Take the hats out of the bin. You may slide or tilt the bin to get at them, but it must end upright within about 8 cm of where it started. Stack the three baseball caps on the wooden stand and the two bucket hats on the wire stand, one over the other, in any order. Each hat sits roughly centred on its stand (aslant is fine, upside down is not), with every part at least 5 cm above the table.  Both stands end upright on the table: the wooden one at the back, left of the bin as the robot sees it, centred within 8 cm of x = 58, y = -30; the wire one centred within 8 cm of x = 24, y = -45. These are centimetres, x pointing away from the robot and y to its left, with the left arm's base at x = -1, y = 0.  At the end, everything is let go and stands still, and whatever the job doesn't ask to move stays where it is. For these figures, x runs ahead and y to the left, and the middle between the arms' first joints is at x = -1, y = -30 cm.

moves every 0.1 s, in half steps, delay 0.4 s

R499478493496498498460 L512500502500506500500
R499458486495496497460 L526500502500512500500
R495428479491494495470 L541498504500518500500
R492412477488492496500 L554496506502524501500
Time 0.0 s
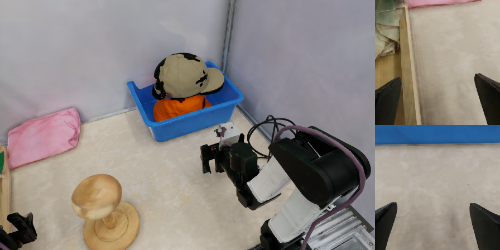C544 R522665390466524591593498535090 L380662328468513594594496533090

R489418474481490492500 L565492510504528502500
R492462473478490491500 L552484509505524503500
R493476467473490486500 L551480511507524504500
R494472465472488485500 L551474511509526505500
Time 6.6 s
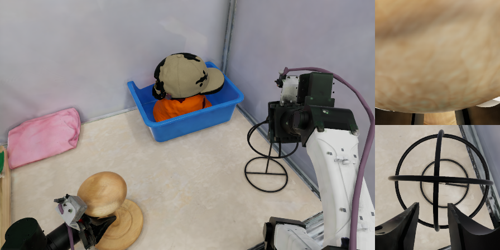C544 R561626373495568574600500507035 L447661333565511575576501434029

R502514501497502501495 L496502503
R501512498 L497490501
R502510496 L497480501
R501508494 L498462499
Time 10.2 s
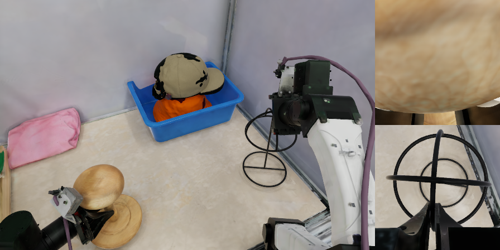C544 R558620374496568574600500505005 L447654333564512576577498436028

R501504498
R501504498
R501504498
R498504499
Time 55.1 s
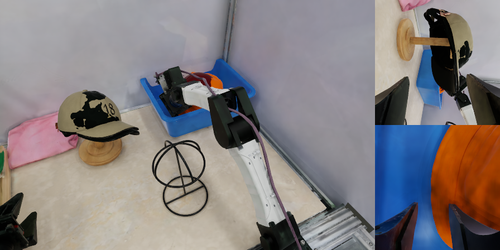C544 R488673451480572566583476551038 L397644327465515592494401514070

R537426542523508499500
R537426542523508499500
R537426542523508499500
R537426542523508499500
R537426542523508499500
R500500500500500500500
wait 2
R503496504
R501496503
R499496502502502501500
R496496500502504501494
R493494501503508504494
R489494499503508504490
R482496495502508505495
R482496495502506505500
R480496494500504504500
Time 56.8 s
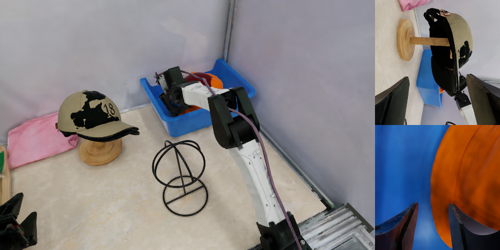C544 R488673451480572567583476551035 L397644327465515592494401514070

R481498492
R481498492
R481498492
R480498491
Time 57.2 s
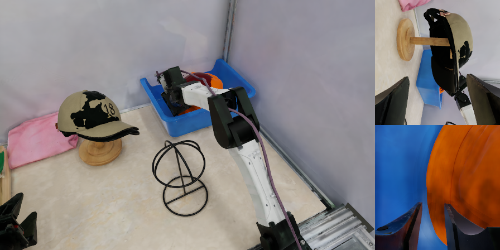C544 R489673451483571568585475547028 L397644327465515592494401514070

R483498493
R487500495
R488500493
R490504493
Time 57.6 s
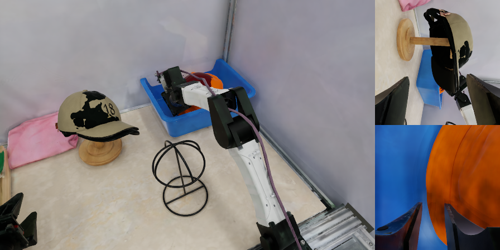C544 R489673452483571569586476546028 L397644327465515592494401514070

R491508491
R493508492
R497508492
R499508493
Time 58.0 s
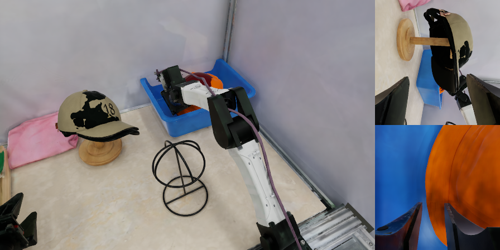C544 R488671452483570570586476544028 L397644327465515592494401514070

R501506494
R501506494
R500504496
R500504496
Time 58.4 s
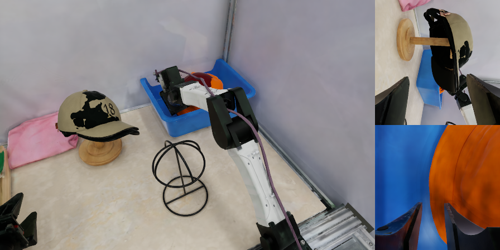C544 R487672452483570570586476545028 L397644327465515592494401514070

hold
hold
hold
hold
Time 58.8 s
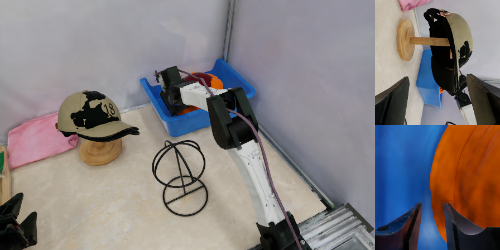C544 R487672451483570569586476546028 L397644327465515592494401514070

R503492504502502501500
R503484508504502502500
R502464517508506506493
R503446524511510508493
R512436533513510509493
R521430541514510507500
R540438544512508507500
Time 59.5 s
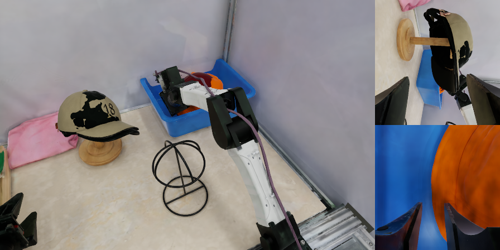C544 R487672451482571569586477546027 L397644327465515592494401514070

R557446546510506503500
R563450547508506502500
R557444546508504502500
R548434550511504501500
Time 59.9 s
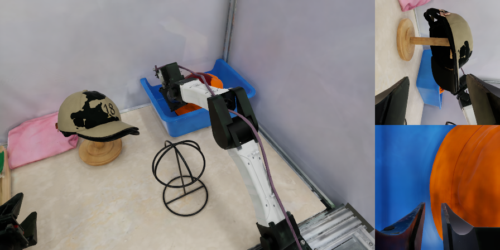C544 R486668454481568571587478544020 L397644327465515592494401514070

R543436552512504502500
R539442550511504501500
R539450546509506500500
R538466536505504498500
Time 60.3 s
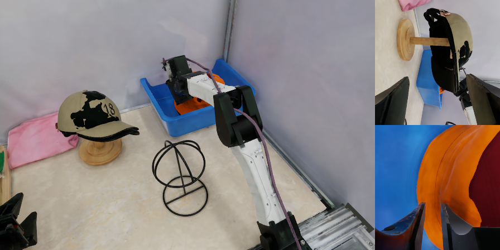C544 R492662458481566573589481541020 L397644327465515592494401514070

R534480525504504497500
R534492518503504495500
R530496516503504495500
R530494516503504495500
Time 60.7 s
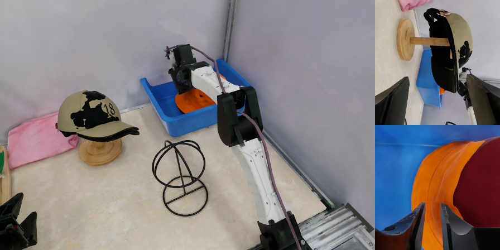C544 R494654464479562575590482540019 L397644327465515592494401514070

R529492518505506496500
R529492518505506496500
R527496514505504496500
R519496510505504496500
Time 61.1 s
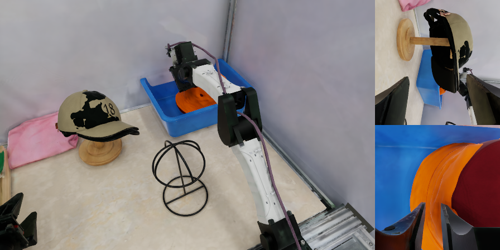C544 R494653465479563575590483540019 L397644327465515592494401514070

R516500508503504495500
R514500507502504496500
R514500507
R512500507
